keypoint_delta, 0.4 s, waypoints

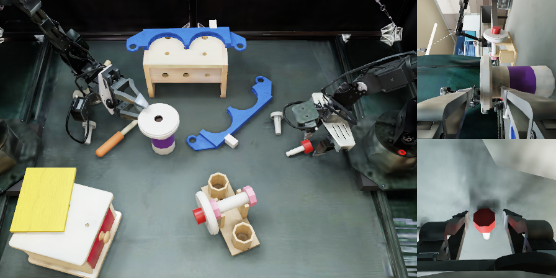R 269 834 535, -31 95 -8, 27 1 -96, 43. L -134 754 571, 75 0 -66, 1 100 1, 38. Camera 857, 2 84 55, 100 -2 0

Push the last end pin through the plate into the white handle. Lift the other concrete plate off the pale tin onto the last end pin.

R495504502499501502504501494 L500500500500505500500496500
